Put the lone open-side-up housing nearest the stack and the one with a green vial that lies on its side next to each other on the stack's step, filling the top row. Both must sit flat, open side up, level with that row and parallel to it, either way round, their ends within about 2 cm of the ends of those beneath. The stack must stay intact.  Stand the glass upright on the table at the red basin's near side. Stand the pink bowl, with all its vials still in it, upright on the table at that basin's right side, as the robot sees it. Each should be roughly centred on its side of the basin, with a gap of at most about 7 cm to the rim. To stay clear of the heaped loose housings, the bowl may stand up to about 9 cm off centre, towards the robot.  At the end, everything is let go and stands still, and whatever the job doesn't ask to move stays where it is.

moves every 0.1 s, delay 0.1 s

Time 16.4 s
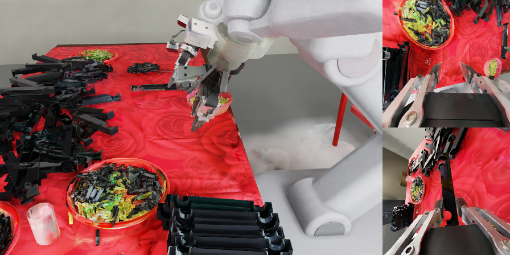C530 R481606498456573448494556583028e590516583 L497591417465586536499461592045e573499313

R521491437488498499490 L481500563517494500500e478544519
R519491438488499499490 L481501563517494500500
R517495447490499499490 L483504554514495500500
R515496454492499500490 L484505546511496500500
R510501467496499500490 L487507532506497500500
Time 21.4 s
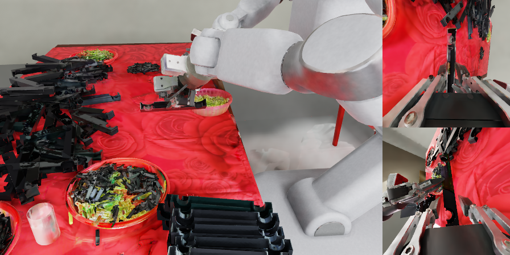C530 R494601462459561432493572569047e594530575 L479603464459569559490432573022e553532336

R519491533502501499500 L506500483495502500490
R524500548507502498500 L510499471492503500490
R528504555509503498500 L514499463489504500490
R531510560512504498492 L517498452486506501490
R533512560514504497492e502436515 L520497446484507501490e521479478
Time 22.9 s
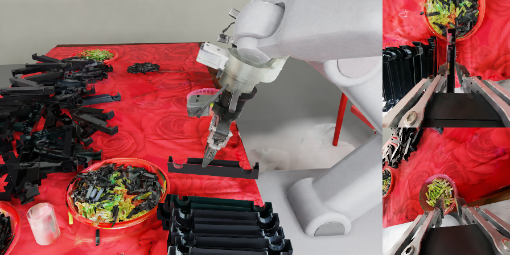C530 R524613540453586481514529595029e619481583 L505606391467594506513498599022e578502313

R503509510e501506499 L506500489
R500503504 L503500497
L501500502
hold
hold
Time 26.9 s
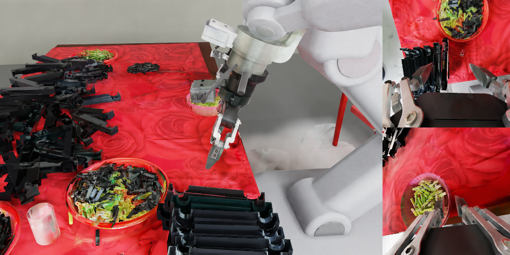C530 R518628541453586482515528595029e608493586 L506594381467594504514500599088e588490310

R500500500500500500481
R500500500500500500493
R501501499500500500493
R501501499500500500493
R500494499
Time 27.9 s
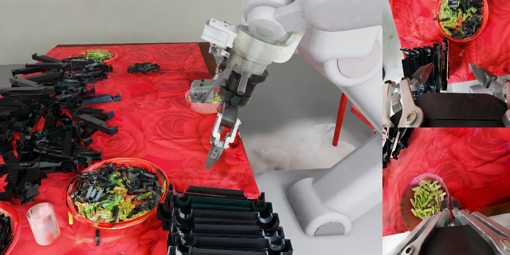C530 R517624539454587483516527595008e608491586 L506594381466594504514500599088e588490310

R458486453
R457487451
R455487449
R453488448498500502493e491565478
R453489448498500502493e487568472
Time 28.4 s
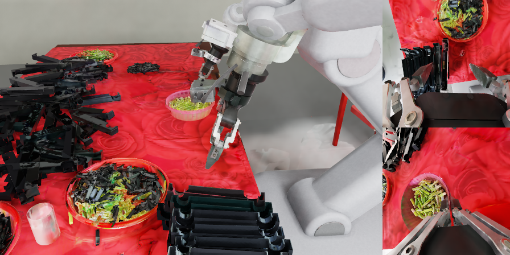C530 R498620517455588484516526595008e598511583 L506594381466594504514500599088e588490310

R452489448497500503493
R453491450498500503493
R454493451
R456495452
R459497454
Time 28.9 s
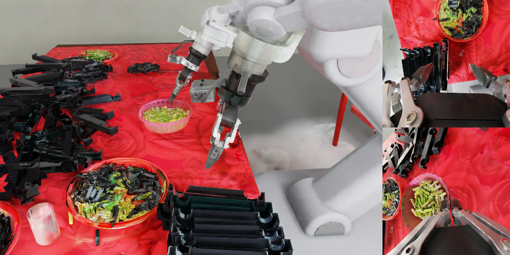C530 R478618494454587483516527595008e587539568 L506594381466594504514500599088e588490310

R465499462e463523474
R471501468e465514481
R479503480
R486506485
R492504493
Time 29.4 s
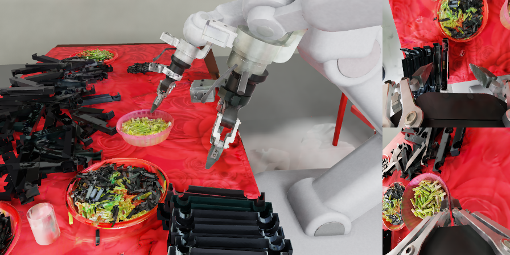C530 R465620478454587482515527595008e573550556 L506594381466594504514500599088e588490310

R495499497e493498501
R496497499e495497503
R497497500
R497497500
R497497500
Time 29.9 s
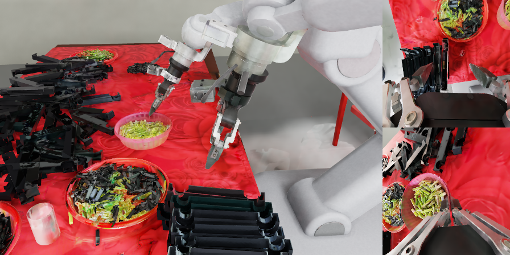C530 R464621477454587482515528595008e571550555 L506594381466594504514500599088e588490310

R497497500
R498498500
hold
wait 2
R500507500
R500513500
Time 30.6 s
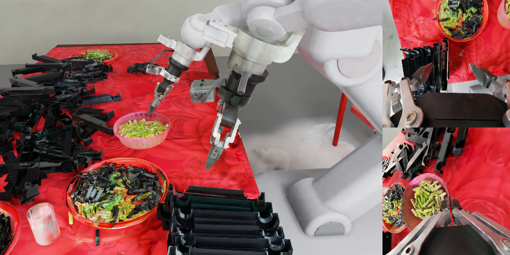C530 R463621477453586482515528595008e571550555 L506594381466594504514500599088e588490310

R502518500
R503518499
R503515499e497498501
R503513499e496498502
R501507500
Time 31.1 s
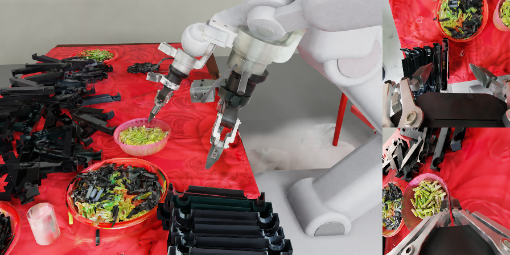C530 R463627477453586482515528595008e571551555 L506594381466594504514500599088e588490310

R500503501
R501502501
R501502501
R501502501
R501502500
R501501500
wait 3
R501501500500500500515 L491502499
R501501500500500500515 L482504498
R501501500500500500512 L465507495
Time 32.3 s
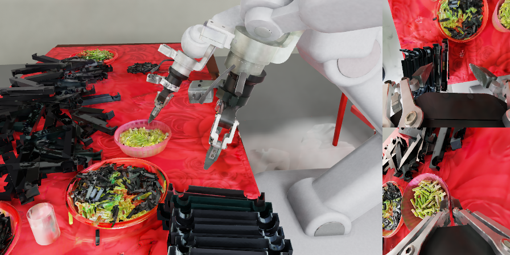C530 R463628477453586482515528595009e570550555 L505594381467594505514500599088e587490311

L455509493
R506492502 L441510490
R511483504 L433511488
R514468510 L429513485499498500494
R516458515 L430514483499498500494
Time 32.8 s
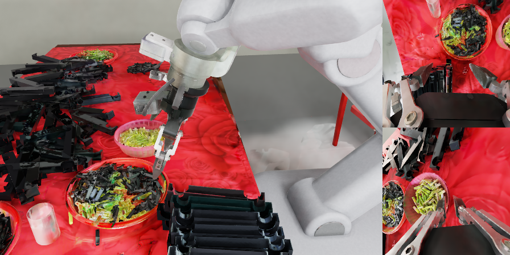C530 R466624478453587482516528595021e572548558 L478599380467594506515499599087e567498315

R510453522500500501530 L430514483499499500492
R504453526500499501530 L430515482498499500495e442487525
R499462523500499501540e500473525 L430515482497498500500
R498472518501500501540 L431516481497498500500
R498486509501500501532 L441517484
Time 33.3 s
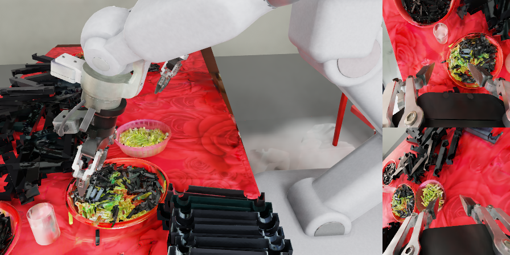C530 R471605489454587482515528595062e575537570 L443607377467594507515498599080e540495326

R497493502500500501518 L449516482
R499498499500500500506e495493505 L464515485
R499498500e495492506 L475514488
R499498500 L489509492e488496513
R499498499 L498504495e493492506
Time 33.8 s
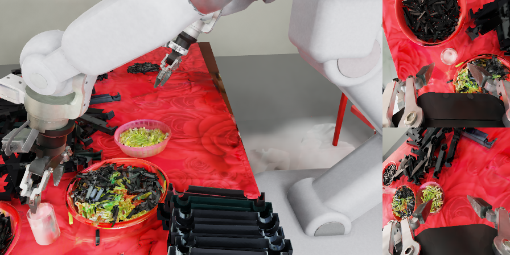C530 R470603490454587483516527595087e574534572 L424614373467594505514499599080e524497339

L499499494
L499499497
hold
hold
hold
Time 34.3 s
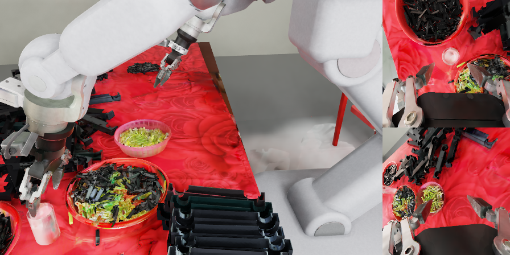C530 R470602490454587482515528595087e573534572 L424615372467594504513500599080e523495341

hold
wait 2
L496509501
L492518502
L492527501
L491529498e485511523
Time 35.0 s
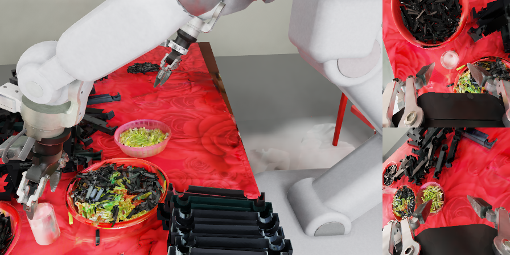C530 R470602490453587482515528595087e573534572 L421619373466594505514500599080e521497344

L494523497e487506520
L496515493
L499507494
L501503498
hold
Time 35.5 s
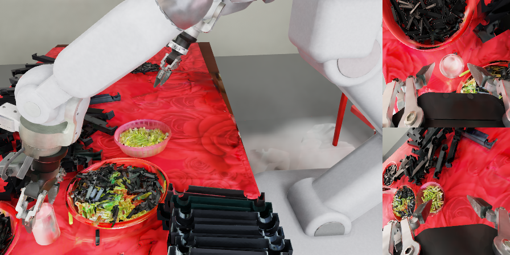C530 R470602490453587482515528595087e573534572 L418627373467594505513500599080e516500351

hold
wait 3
L501501500500500500464
L501501500500500500464
L500501500500500500473
L500500500500500500491
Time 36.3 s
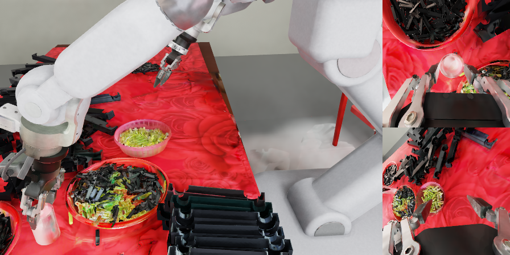C530 R470602490453587482515528595087e573534572 L419627373467594504513500599051e516500351

L500500499500500500494
L500500500500500500494
L500500500500500500494
L500492500500500500504
L500483500
L502468505
L505459511
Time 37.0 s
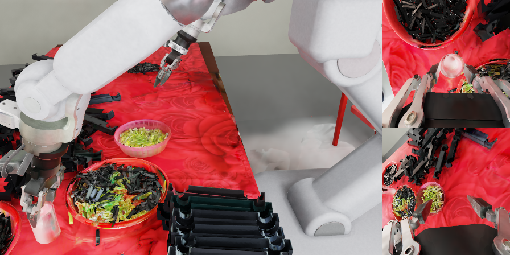C530 R470602490453587482515528595087e573534572 L420623372467594503513501599050e518497349

L520457524e510462479
L533458535e514460477
L548470539
L555480542
L562489541
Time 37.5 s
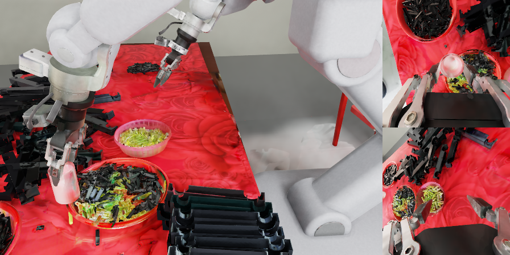C530 R470602490453587482515528595087e573534572 L434605382466594502511501599050e524483338

L562492540
L563497537
L565501535
L566506532
L568510530
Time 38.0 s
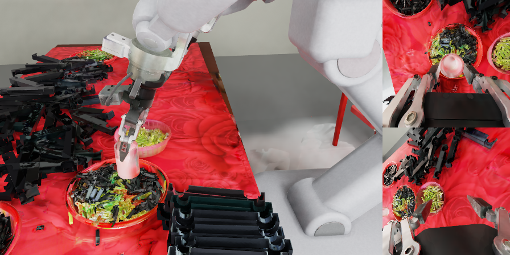C530 R470602490453587482515528595087e573534572 L464603399466594503512501599050e533482330

L566515528e511523493
L564519526e509530495
L553523523
L541525518
L525524509
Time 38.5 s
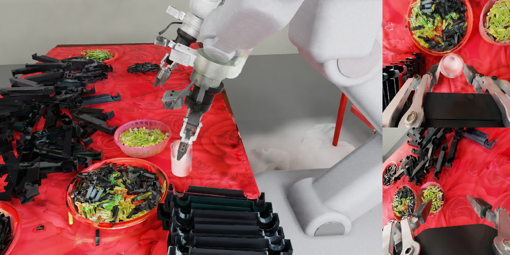C530 R470602490453587482515528595087e573534572 L492612410466594504513500599050e536492328

L515521505
L504511501e502511501
L501504500e504506499
hold
L498499500
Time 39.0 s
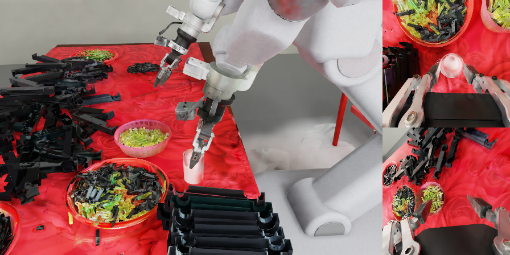C530 R470602490453587482515528595087e573534572 L498619412467594504513500599050e536498330

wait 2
L499507500
L499514500
L501516500
L502516499
L502513500
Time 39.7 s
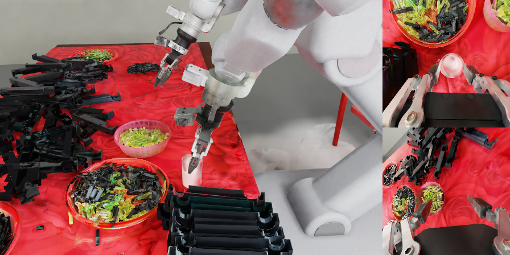C530 R470602490453587482515528595087e573534572 L497624412466594504513500599050e535500331

L502510500
L501506500
L501503500e503504499
Le503503498
hold
